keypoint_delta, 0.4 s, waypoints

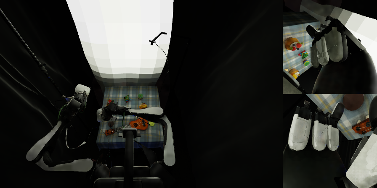R -206 1058 467, 39 89 -24, 87 -44 -21, 48, tips 40 112 72, 45 42 84, 26 79 3, 39 82 -12, 57 74 -22. L -400 929 560, -1 100 0, 0 0 100, 54, tips 21 -112 82, 23 -37 89, 19 -76 14, 35 -76 4, 52 -75 -7. Camera 1122, 2 83 55, 100 -2 0

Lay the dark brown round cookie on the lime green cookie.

R545500504402497506438548535t500502500i500498500 L500500500500500506500500494t500501500i500500500
